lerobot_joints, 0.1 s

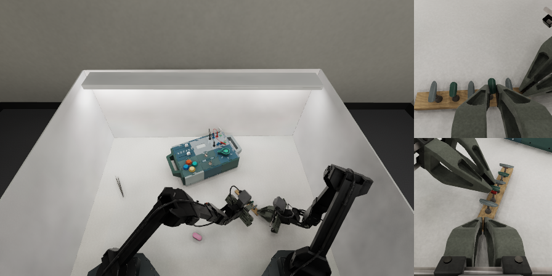R joints -30 35 58 -83 -55 -5, 266 -240 21, 41 71 -57, 86 -51 -1, 0. L joints -61 43 18 -12 -30 7, 297 -191 46, 50 -69 -52, -81 -59 0, 6. Camera -127 18 975, 67 -1 -74, -1 -100 1
{"right_j1.pos": -30.0, "right_j2.pos": 35.3, "right_j3.pos": 57.8, "right_j4.pos": -83.2, "right_j5.pos": -55.4, "right_j6.pos": -5.0, "right_grip.pos": 0, "left_j1.pos": -61.1, "left_j2.pos": 42.6, "left_j3.pos": 17.7, "left_j4.pos": -12.3, "left_j5.pos": -30.0, "left_j6.pos": 7.4, "left_grip.pos": 8}

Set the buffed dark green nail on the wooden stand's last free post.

{"right_j1.pos": -30.0, "right_j2.pos": 35.3, "right_j3.pos": 57.8, "right_j4.pos": -83.2, "right_j5.pos": -55.4, "right_j6.pos": -5.0, "right_grip.pos": 0, "left_j1.pos": -60.8, "left_j2.pos": 43.4, "left_j3.pos": 17.4, "left_j4.pos": -11.5, "left_j5.pos": -30.4, "left_j6.pos": 6.7, "left_grip.pos": 0}
